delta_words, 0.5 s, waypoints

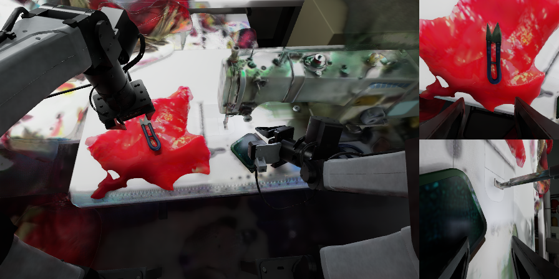R 163 527 304, -54 53 65, -7 -80 60, 46. L -161 418 283, 2 99 11, 90 -6 43, 58. Camera 564, 3 87 49, 100 -3 0

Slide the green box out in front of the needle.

R left 16 down 11 near 29 tipnear 1 cw 1 open 2 L right 0 tipaway 0 open 1
